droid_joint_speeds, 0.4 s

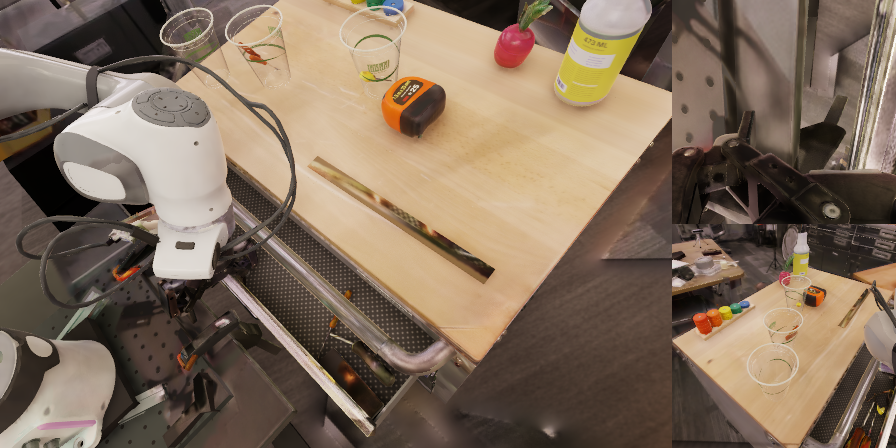R joints -85 -77 112 -156 83 100 31, 222 -31 -101, -41 -2 -91, 91 4 -41, 86. Camera 320 -372 451, 20 46 -86, 71 -68 -20

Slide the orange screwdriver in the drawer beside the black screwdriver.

[0.00, 0.01, 0.00, 0.00, -0.01, 0.00, 0.00, 0.01]
